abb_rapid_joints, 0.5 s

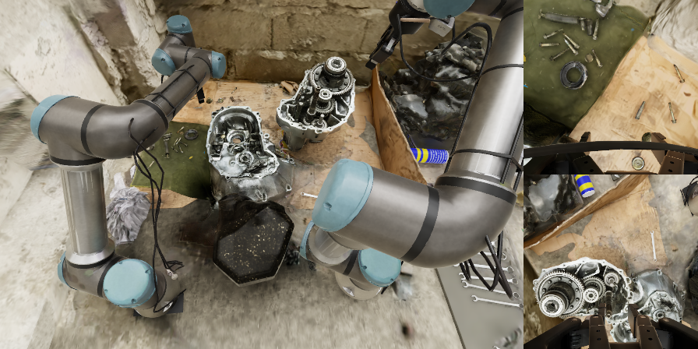R joints 61 -97 75 -69 -75 -88, 462 -347 471, 13 22 -97, -86 51 0, 31. L joints 69 -53 69 -106 -90 49, 731 192 117, -1 0 -100, 94 34 0, 74. Camera -135 -19 986, 48 -2 -88, -7 -100 -2
T_ROB_R: MoveAbsJ [61.5,-97.2,75.0,-68.6,-74.8,-87.8], vmax, fine, tool0;
T_ROB_R: g_MoveTo 30.8;
T_ROB_L: MoveAbsJ [68.8,-52.5,68.9,-106.1,-90.0,49.0], vmax, fine, tool0;
T_ROB_L: g_MoveTo 74.3;

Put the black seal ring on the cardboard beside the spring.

T_ROB_R: g_MoveTo 30.4;
T_ROB_L: MoveAbsJ [69.4,-63.0,97.9,-124.6,-90.0,49.5], vmax, fine, tool0;
T_ROB_L: g_MoveTo 74.1;
